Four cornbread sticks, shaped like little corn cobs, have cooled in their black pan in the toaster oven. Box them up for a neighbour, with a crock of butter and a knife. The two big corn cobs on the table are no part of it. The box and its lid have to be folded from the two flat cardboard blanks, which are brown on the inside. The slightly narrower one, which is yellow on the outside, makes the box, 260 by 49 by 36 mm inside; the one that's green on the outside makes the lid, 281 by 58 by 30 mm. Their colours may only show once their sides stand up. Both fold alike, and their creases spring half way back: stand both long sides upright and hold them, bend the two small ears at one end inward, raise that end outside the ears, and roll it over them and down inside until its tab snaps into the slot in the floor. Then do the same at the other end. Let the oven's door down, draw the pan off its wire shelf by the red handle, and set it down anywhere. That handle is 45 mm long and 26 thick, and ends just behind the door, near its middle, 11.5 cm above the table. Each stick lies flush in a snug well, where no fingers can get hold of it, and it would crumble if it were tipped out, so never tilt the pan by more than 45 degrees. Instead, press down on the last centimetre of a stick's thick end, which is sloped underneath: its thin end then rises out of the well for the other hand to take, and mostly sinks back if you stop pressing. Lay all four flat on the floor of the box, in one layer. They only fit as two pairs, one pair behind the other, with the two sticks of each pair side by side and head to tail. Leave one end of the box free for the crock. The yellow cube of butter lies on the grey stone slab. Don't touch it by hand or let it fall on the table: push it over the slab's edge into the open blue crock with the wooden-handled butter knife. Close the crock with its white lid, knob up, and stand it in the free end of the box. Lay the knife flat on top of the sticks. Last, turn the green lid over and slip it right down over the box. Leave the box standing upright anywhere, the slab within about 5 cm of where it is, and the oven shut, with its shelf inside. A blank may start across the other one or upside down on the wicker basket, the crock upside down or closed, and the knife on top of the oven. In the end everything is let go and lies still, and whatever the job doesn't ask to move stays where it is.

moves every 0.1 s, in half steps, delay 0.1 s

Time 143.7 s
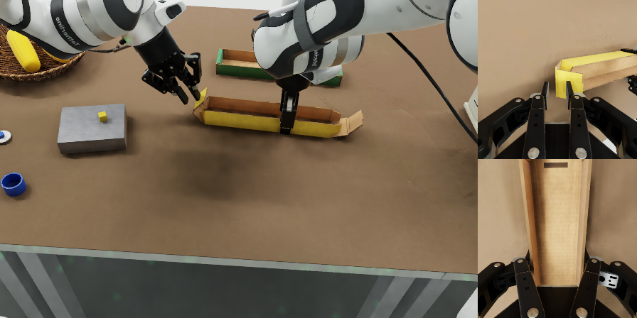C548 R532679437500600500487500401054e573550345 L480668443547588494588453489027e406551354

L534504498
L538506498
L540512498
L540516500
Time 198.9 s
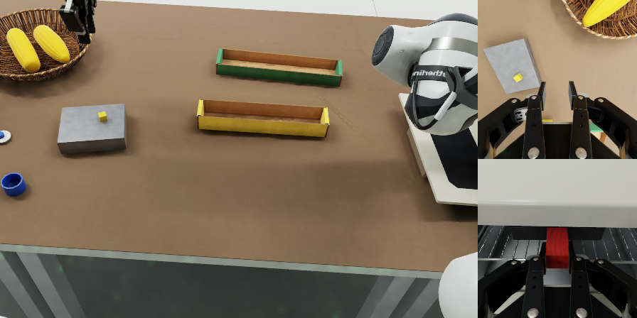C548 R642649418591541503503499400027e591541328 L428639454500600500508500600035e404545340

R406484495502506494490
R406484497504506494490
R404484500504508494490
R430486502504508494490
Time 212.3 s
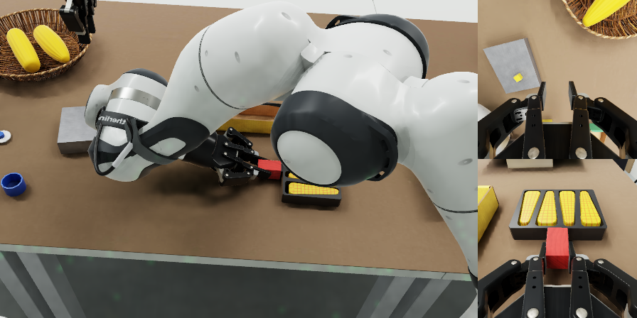C548 R521675401592539495494501400027e533580346 L428639454500600500508500600035e404545340

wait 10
R502502500498500500514
R502500500498500500507
R502500500498500500525e489502485
R502498500500500500519e487502481
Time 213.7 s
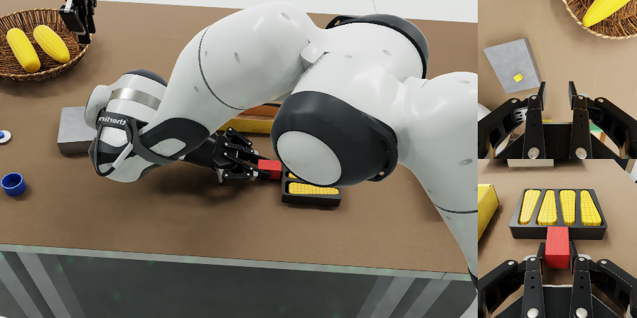C548 R521676401592539495495500400035e532580345 L428639454500600500508500600035e404545340

R494464498502502500515
R484434497
R478408495
R480410493
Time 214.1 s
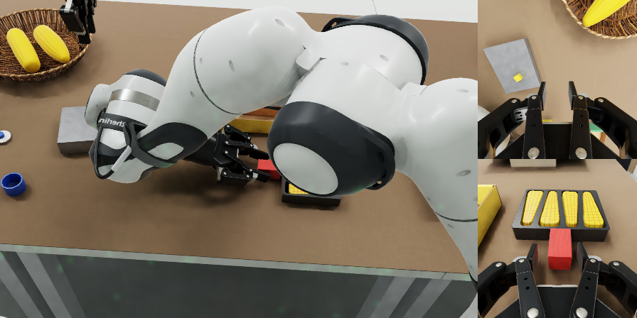C548 R521674402592539497496500400052e532578343 L428639454500600500508500600035e404545340

R496402496500504508492
R512402501501504518492e548424469
R530418502502506532493e574400464
R540438500503506544500
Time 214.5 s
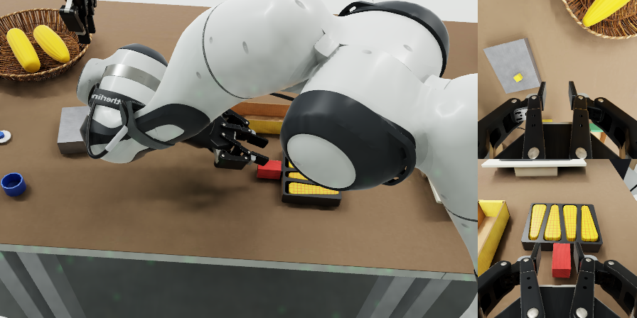C548 R520663403590544497497500400044e536572340 L428639454500600500508500600035e404545340

R548460495503504552491
R552472491503504554491
R553480487503504556491
R551484485503504556500
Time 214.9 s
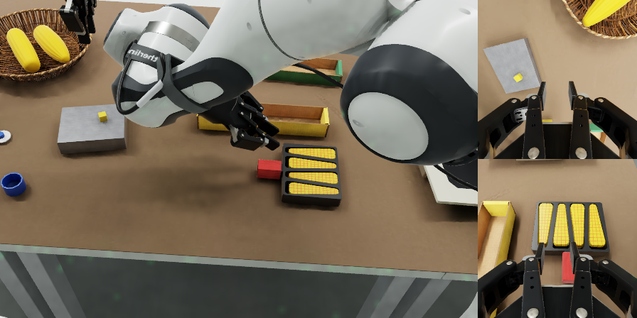C548 R524659407576565497496501400035e548558336 L428639454500600500508500600035e404545340

R551486487503504556491
R549486487501504556491
R543486486501504550491 L527504488
R537486486501504544500 L555510479500500498500
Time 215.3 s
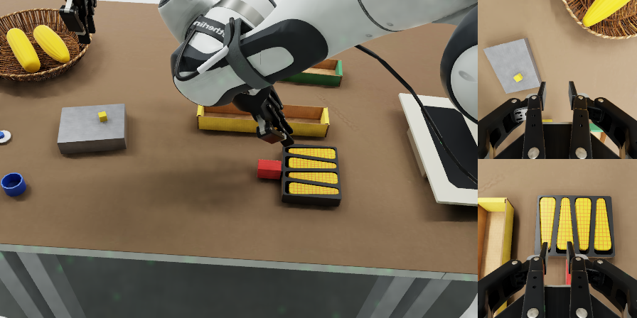C548 R530659408555583498495501400026e565547331 L428639454500600500508500600035e404545339

R531486488502504540500 L580514469500500496500
R519486489502504530500 L573514474
R520486491502504528491 L575514474
R518486495502502530491 L577516476502496496500
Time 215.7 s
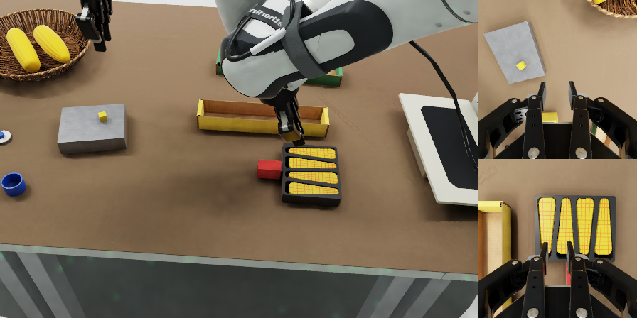C548 R535659407538592499495501400026e578542326 L437641450501600498510501599035e406544338

R522486499502502532491 L584516471502496496500
R520486497499504526500 L569514478502496496500
R522484497499504526500 L571514478504496496500
R520484499500504528500 L575514478504494496500
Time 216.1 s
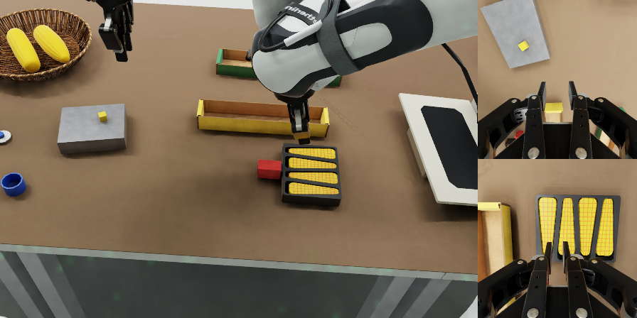C548 R537660408525597500495501400017e586540323 L448643445503600498510502599035e407544338

R522486501502504532500 L585516473504494496500
R520484501501504526500 L571514478504494498500
R522484499502502528491 L575514478502496498500
R518484499500502530491 L577516478502496496500
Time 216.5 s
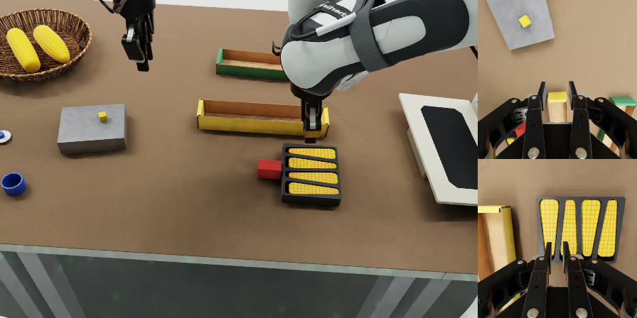C548 R540660409511599501494501400016e593540320 L459645441505600498510502599035e409544337

R520484501500502532491 L587518475502496496500
R518484501499502526500 L571516482502496496500
R520484501501502526500 L575520482502494496500
R518484503502502528500 L581522483502494496500
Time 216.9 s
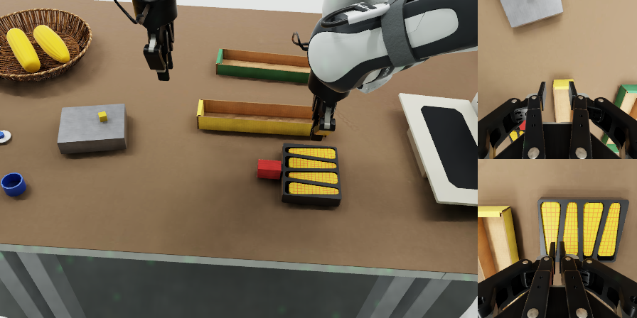C548 R543660409496600501494501400007e599540317 L470646436506600498510501599035e410544336

R520486503500502532500 L591526481502494496500
R518486503499502526500 L577524488502496496500
R518486503499502526493 L581526485502496496500
R514488503500502528493 L585526485502496496500
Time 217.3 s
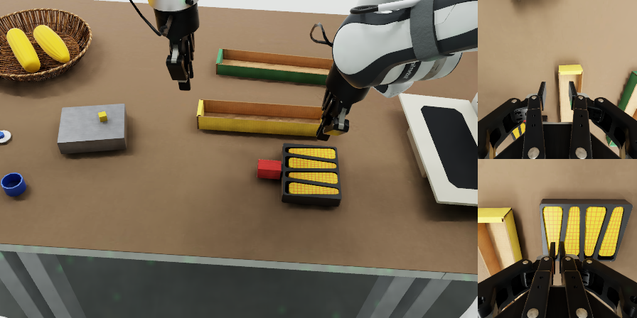C548 R546660410482598502494501400007e605540315 L480648431508600498510501600035e412545336

R516490505500502532493 L593526483500494496500
R512490503499502526500 L579524487500496496500
R506504504501502524500 L586524489500496496500
R500518502501500524500 L592522491500496494500
